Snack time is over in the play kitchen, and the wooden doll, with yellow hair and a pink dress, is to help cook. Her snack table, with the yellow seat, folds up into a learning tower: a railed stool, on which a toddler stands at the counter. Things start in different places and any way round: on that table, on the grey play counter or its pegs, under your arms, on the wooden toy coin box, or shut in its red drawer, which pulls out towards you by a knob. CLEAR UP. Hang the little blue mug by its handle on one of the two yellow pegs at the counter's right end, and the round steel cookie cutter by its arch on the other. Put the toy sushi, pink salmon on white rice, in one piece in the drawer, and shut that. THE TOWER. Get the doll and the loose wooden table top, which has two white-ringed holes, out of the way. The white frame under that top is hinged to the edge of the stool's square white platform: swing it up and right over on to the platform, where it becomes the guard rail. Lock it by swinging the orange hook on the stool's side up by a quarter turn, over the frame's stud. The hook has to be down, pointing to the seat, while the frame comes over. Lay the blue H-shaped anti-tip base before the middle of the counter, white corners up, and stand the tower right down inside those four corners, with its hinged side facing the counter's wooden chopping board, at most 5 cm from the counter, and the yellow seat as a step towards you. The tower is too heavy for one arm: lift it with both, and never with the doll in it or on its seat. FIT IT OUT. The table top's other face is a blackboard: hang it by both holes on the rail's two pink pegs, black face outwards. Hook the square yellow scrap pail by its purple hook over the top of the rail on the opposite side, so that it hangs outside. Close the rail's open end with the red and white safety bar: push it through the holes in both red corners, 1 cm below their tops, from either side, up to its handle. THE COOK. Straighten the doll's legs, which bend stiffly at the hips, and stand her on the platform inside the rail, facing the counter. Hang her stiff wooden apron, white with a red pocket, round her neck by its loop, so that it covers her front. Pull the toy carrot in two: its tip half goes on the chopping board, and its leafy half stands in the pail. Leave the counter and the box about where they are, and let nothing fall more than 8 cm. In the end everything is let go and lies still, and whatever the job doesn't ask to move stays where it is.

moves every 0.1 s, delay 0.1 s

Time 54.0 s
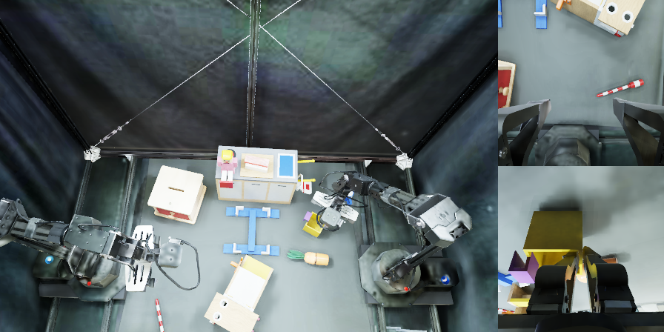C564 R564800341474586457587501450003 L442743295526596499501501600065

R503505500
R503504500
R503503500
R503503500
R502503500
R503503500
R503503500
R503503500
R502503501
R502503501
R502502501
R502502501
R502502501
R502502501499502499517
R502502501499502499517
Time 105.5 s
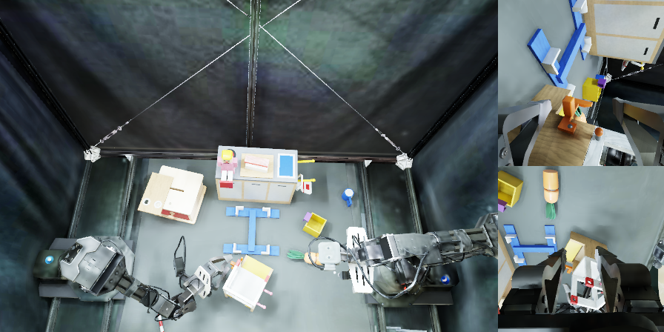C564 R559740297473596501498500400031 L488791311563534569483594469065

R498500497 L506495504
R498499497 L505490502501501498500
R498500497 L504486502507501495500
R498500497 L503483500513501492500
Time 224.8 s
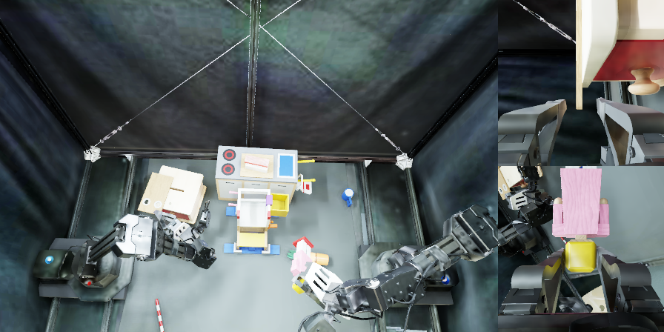C564 R530725284447583517568554450032 L425785348427501569499400500032

R498504498 L492494504504501502500
R498504498 L492494504503501503500
R498503499 L492494504503501503500
R498503498 L492494504503501503500
R498504498 L492494504503501503500
R499503498 L492494504503501503500
R499503498 L492494504503501503500
R498504498 L492494504503501503500
R499503498 L492494504503501503500
R498503498 L493494504503501502500
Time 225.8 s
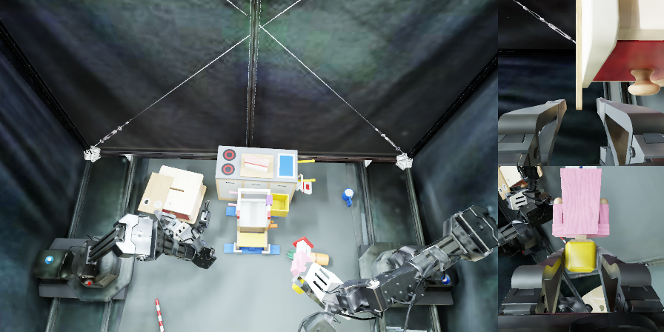C564 R530725284447583517568554450032 L425785348428501569499400500032

R498503498 L494495504503500502500
R498503498 L495495503503500502500
R498504498 L495496503503500502500
R499503498 L495496503503500502500
R499502499 L495496503503500502500
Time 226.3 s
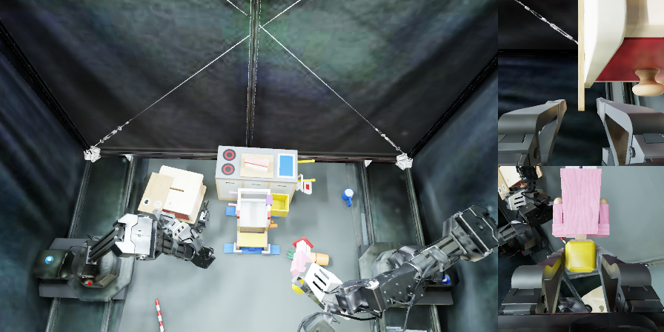C564 R529726283447583517568554450032 L424785349428500569499400500032

L495496503503501502500
L495496503503501502500
R499502499 L495496502502500502500
L495496502
L495497502
L495496502
L495496502
L495496502502500502469
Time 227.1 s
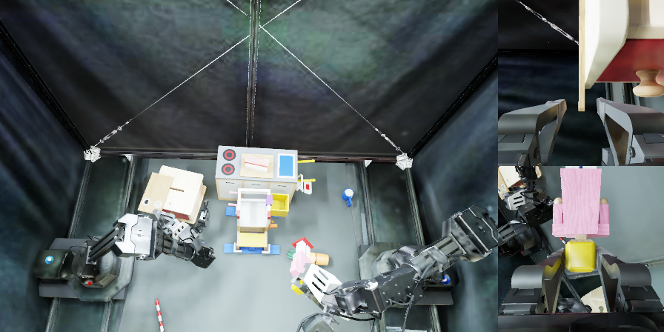C564 R529726283448583517568553450032 L424785349428500569499400499032

L495496502502500502469
L495497502502501502483
L495497502
L497496502
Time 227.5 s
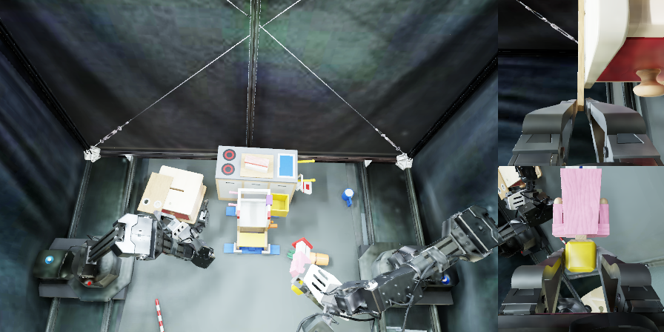C564 R529726283448583517569553451032 L424784349428500569500400499006

L497497502
L497497502
L497497502
L498497502
L498497502
L497497501
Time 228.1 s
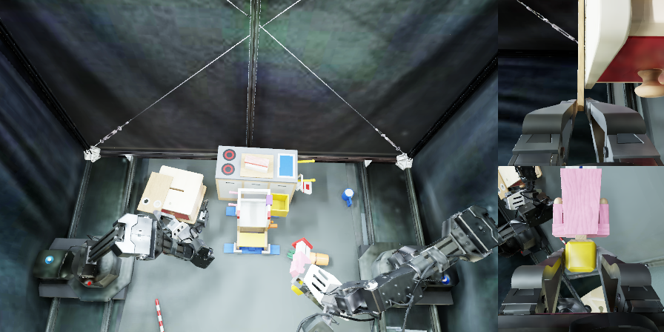C564 R529726283448583517569553451032 L424784349428499569500400499006

L497497501
L497498501
L498498501
L498498501
L498498501
L498498501
L498498501
L498498501
L499498501
L498498501
L499499501
hold
L498486501
L499473500
L507468498496503504496
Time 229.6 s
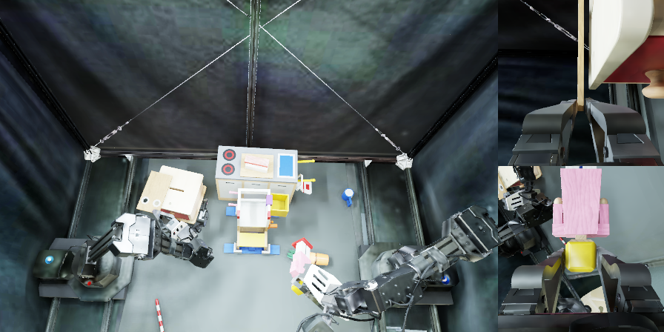C564 R529726283448583518569553451032 L423782349428498570500400498006

L515470495492505508496
L522476493490510511496
L527481492490513513496
L528483493489514514496
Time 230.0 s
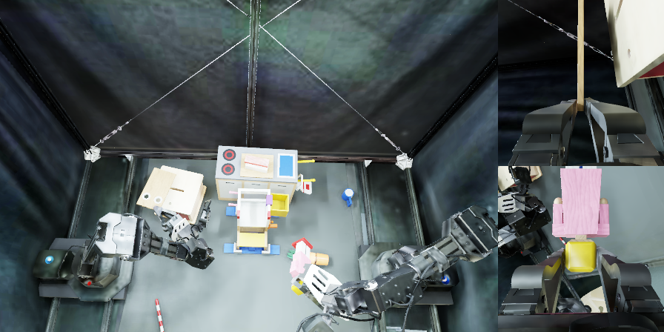C564 R529726283448583518569553451032 L427772348433498574512401508006

L529484493489514513496
L528484493489513513496
L529484493490514513496
L529485493490514514496
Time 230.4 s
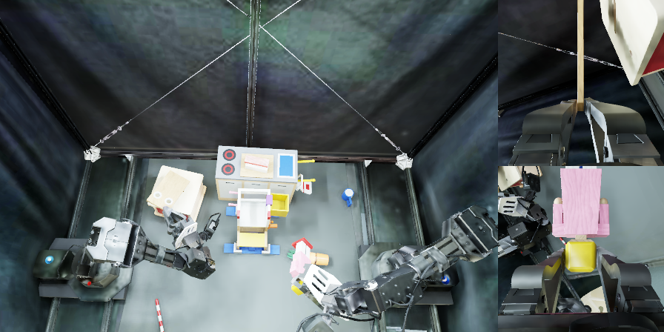C564 R529726283448583518569553451032 L436767346445499583532407520006

L529484493489514513496
L529485492489514513496
L529484492489514513496
L530484492489514513496
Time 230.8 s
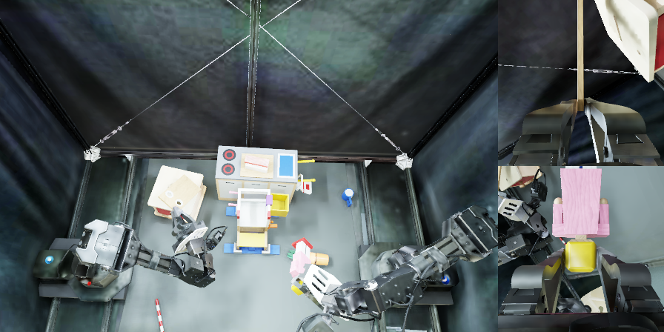C564 R529726283448583518569553451032 L444762344458503591553419527006

L530484492488514513496
L530484492488514512496
L530484492489514512496
L531484492489514512496
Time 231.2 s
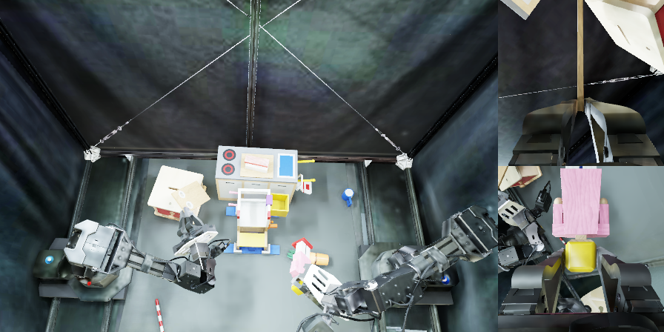C564 R529726283448583518569553451032 L453757342471511595571435529006

L530484492489514513496
L530483491488514513496
L530484490488514513496
L529485493488514512496
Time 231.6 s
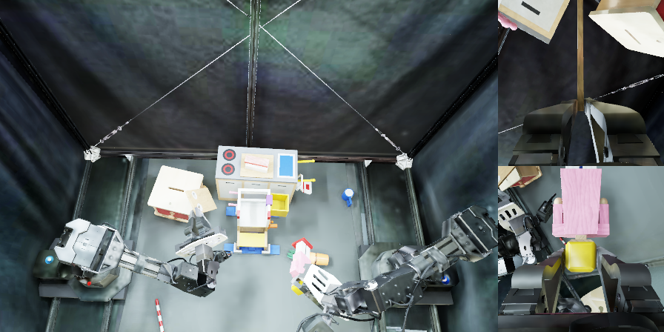C564 R529726283448583518569553451032 L462753340482521596585454526006

L527488495488514512496
L523493500488514512496
L520497504488514512496
L515503511488513512496
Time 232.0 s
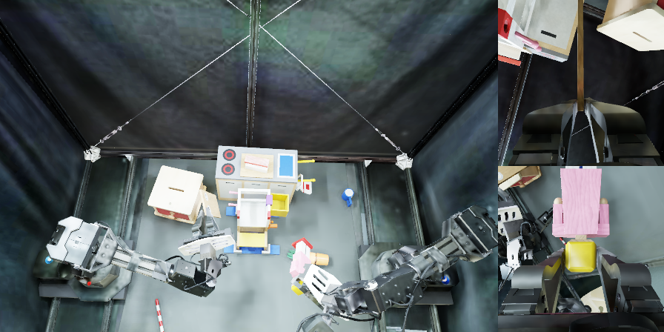C564 R529726283448583518569553451032 L469750339493533594595474516006

L512507518488512513496
L511511521489512513496
L510512520490511512496
L508510515492509509496
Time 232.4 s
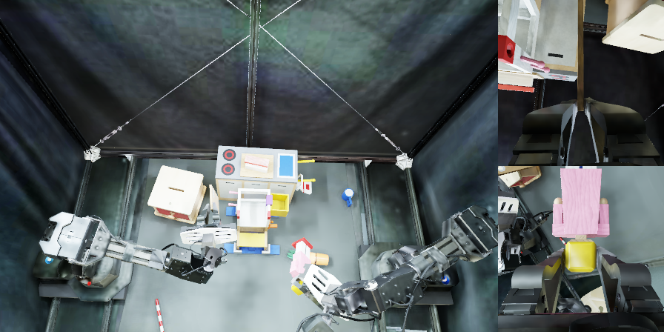C564 R529726283448583518569553451032 L473753345500546589600492505006

L511506509495505505496
L514502503498503502496
L515501501
L515502501
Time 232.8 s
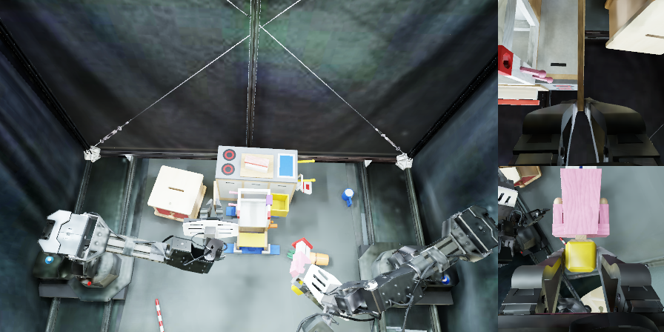C564 R529726283448583518569553451032 L475755348501551586600497500006

L515502500499502502496
L515501501
L515501501
L513501501
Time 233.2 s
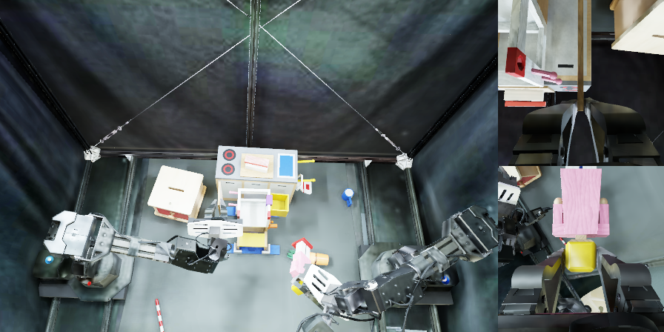C564 R529726283448583518569553451032 L478755348501552586600498499006

L510501501
L508501501
L507501501
L506501501
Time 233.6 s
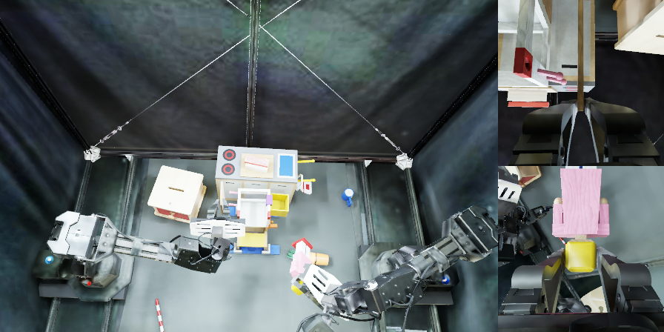C564 R529726283448583518569553451032 L479755348501552586600498499006

L506501500
L506500500
L506501500
L506501501
L506500500
L507501500
L506501500
L506501500
L506501500
L507501500
L506501500
L506500500
L513500500
L519501500
L517501500
L516501501
L517502501
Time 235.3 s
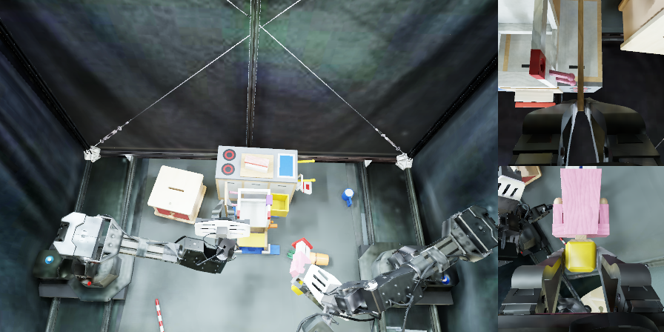C564 R529726283448583518569553451032 L482756348502552586600498499006

L517501500
L513501501
L511502501
L512502501
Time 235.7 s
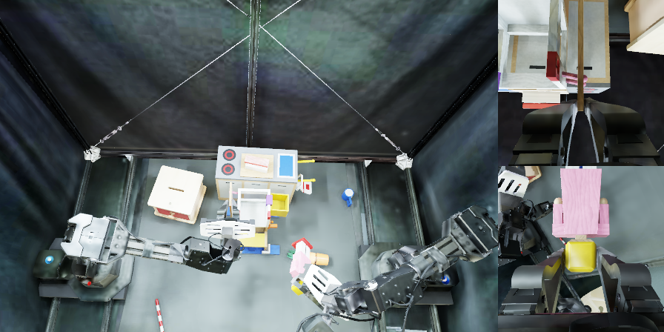C564 R529726283448583518569553451032 L486756348502552586600498499006

L513503501
L514504501
L512503501
L509501502
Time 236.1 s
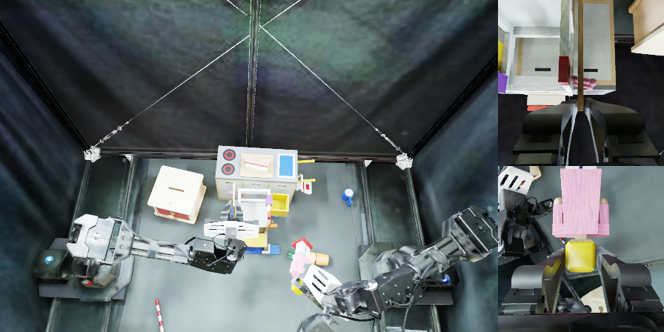C564 R529726283448583518569553451032 L489757348501552586600499499006

L507500501
L506500501
L506500501
L505499501
L505499501
L506500501
L505499501
L506500500
L505500501
L505499501
L506500501
L506500501
L505499501
L505499501500502501518
L505499501500501500518
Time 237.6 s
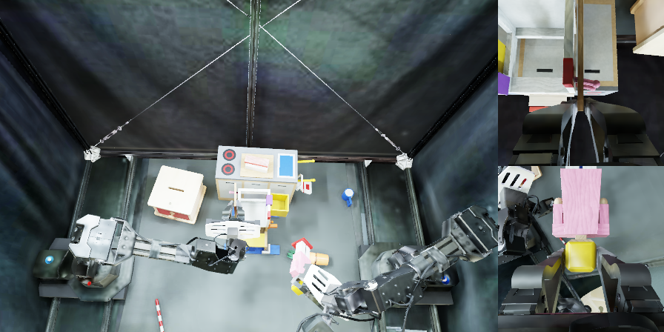C564 R529726283448583518569553451032 L489758348501552586600499499007

L505500501500501500513
L505499501
L505499501
L505500501
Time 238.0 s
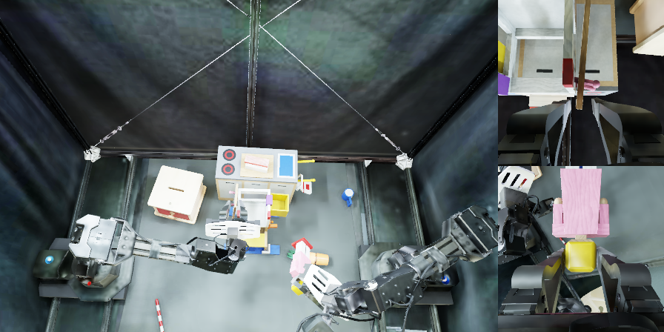C564 R529726283448583518569553451032 L489758348501552586600499499022

L505499501
L505492488
L504486476
L499485464497501500500
L493485458494502499500
L492487464494502498500
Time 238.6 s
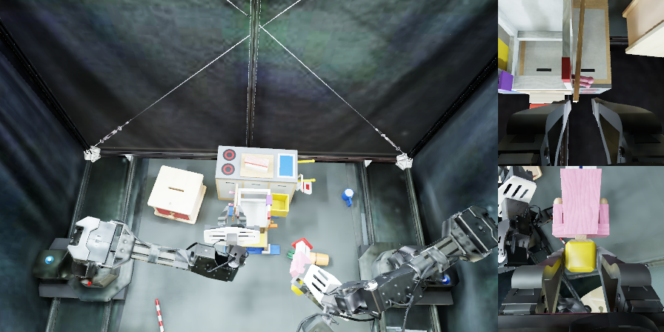C564 R529726283448583518569553451032 L488755341499553585600500501022

L489492466492500497500
L485498464489499497500
L482501461487498497500
L488501472491500498500
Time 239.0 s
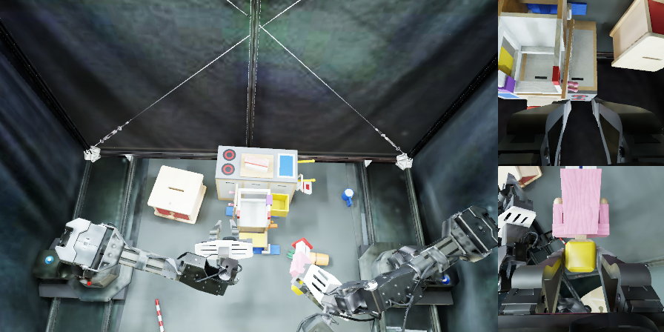C564 R529726283448583518569553451032 L482754329499562578600498503022

L488507472491500499523
L486513469490499499523
L483516464489499499513
L489512472492500499500
